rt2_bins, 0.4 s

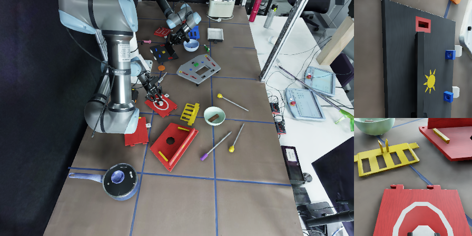R 238 -311 26, 54 -42 -73, -62 -79 0, 30. L 251 312 43, -69 -21 -70, -63 -31 71, 8. Camera 404 -1125 1024, -3 57 -82, 100 7 1

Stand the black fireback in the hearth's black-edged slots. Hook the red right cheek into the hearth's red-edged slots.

0 128 128 128 128 128 128 255 127 129 130 127 127 128 254
